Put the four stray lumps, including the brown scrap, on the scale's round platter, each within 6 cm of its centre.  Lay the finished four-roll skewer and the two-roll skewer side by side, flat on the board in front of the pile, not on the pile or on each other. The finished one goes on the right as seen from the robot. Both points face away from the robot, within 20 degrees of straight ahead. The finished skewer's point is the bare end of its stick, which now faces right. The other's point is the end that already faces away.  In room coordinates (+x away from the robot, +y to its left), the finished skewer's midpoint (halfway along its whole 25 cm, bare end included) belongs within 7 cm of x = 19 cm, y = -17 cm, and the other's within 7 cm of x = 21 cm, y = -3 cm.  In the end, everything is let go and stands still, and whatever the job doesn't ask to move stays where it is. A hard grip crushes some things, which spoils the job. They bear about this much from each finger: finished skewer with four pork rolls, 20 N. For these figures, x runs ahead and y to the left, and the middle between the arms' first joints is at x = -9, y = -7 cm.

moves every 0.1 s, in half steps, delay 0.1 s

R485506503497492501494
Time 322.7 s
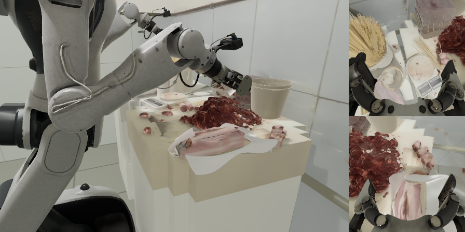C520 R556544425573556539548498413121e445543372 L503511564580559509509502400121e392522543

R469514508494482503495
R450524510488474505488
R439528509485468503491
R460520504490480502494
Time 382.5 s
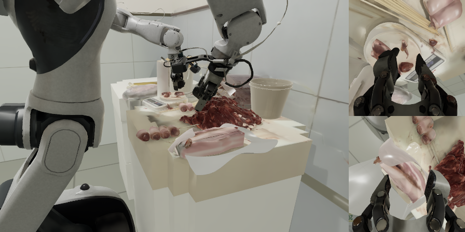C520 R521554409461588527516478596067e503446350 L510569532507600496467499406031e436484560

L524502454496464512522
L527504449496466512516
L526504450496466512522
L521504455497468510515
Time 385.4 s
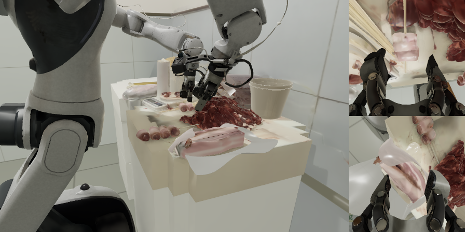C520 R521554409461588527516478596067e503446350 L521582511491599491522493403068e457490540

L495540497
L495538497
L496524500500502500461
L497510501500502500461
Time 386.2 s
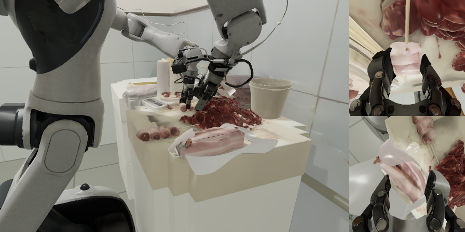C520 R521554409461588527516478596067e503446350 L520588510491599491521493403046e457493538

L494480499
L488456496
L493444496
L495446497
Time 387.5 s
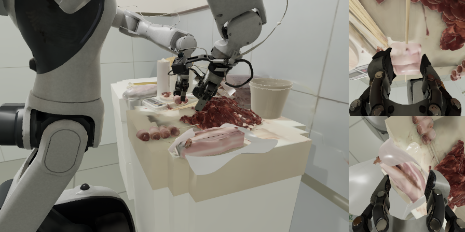C520 R521554409461588527516478596067e503446350 L511576500493599486530489405046e450490547

L455500443491490500490
L455506443492488498490
L454508440491488500490
L459516449491488500490
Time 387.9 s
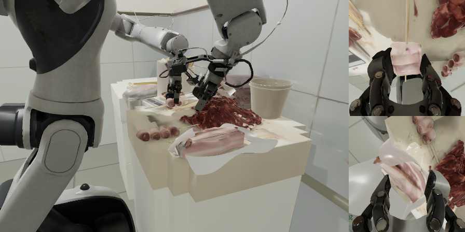C520 R521554409461588527516478596067e503446350 L503577491495598481537484409046e446494549

L468522458491490500490
L473520470493492501490
L483520485
L491520491
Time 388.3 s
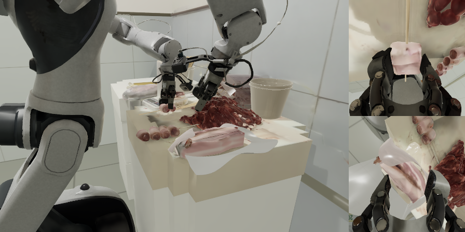C520 R521554409461588527516478596067e503446350 L498580483496597475544479412046e443498549

L492520489
L493514492
L496512495
L498512495e507492499
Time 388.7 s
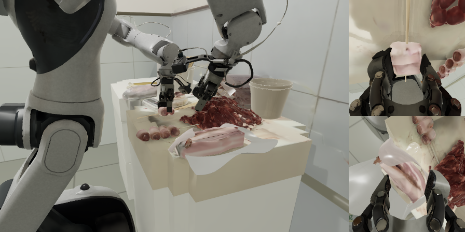C520 R521554409461588527516478596067e503446350 L496584481497597476544480412046e443499548

L498514495e510490498
L498510499
L499510497
L498512495
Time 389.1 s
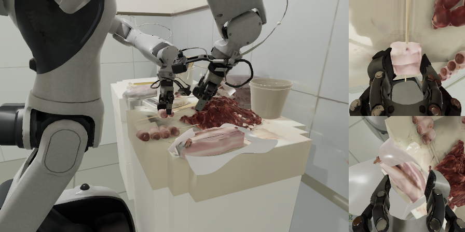C520 R521554409461588527516478596067e503446350 L496586481497597476544480412046e444499548

L497508496
L498504499500500500523e508488502
L501500498500500500523e508486502
L502498501500502500517
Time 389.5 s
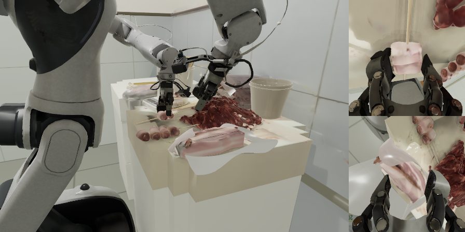C520 R521554409461588527516478596067e503446350 L495587480496597475544479413057e444498548

hold
hold
hold
hold
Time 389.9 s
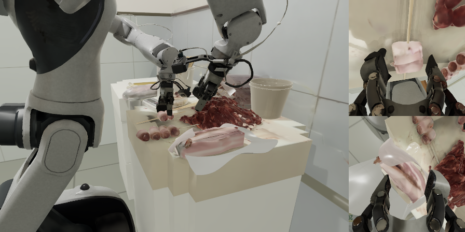C520 R521554409461588527516478596067e503446350 L495587480496597475543479412067e445497548

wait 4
L500476504
L501452512
L499430520
L494420524501502498500
L481442519506516492500
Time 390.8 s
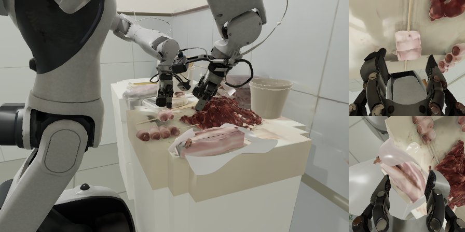C520 R521554409461588527516478596067e503446350 L494575483496597475543479412067e444490552

L468468517513530489500
L451482513512534490500e498444517
L448484514513534489500e496442516
L446486517513534489500
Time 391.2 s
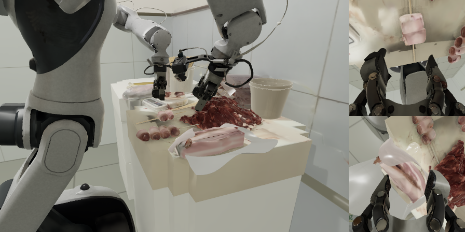C520 R521554409461588527516478596067e503446350 L488570486499598483523483404067e443481556

L446486513512534490500
L448486514512532490500
L452486511512530490500
L465490507507520495500
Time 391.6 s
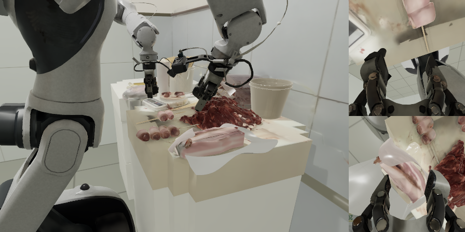C520 R521554409461588527516478596067e503446350 L478568488504600491499491400067e441473558

L472492506505516496500
L476494508505516494500e503468499
L477494506506514497500e506466497
L481494506506512497500
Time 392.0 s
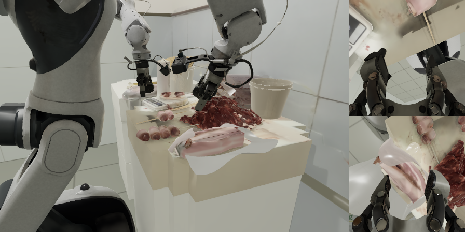C520 R521554409461588527516478596067e503446350 L472566489507600494486495401067e441468559

L485496503504510497500
L486498502502510496500
L487496503502508496500
L487496503503506499500e505480496
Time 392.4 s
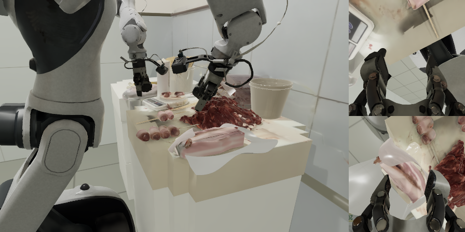C520 R521554409461588527516478596067e503446350 L469565490509600496478499402067e441465558

L489496503504508497500e507478495
L492498503503506499500
L495500502
L498500499
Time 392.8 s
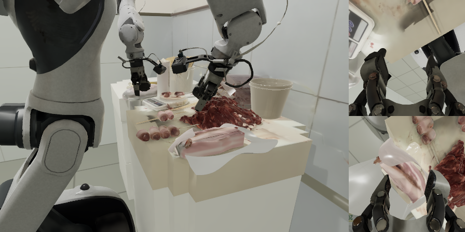C520 R521554409461588527516478596067e503446350 L467565490510599498475500403067e442462558

hold
hold
hold
hold
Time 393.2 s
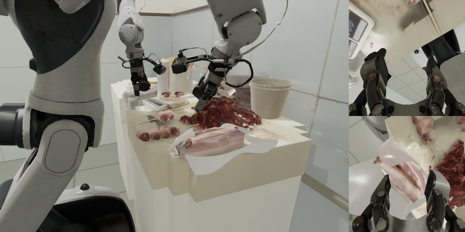C520 R521554409461588527516478596067e503446350 L467565490510600498475500403067e442462558

hold
hold
hold
hold
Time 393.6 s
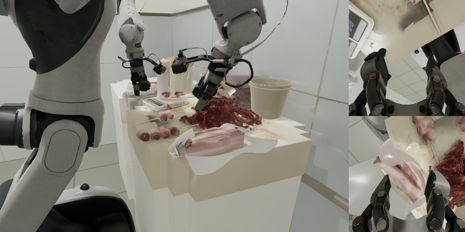C520 R521554409461588527516478596067e503446350 L467565490510600498475500403067e442462558

hold
hold
hold
hold
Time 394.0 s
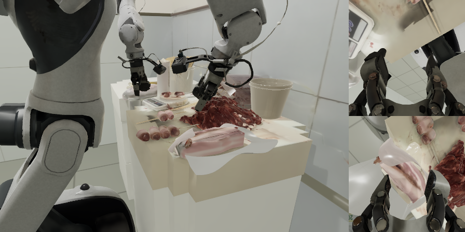C520 R521554409461588527516478596067e503446350 L467565490510600498475500403067e442462558

done
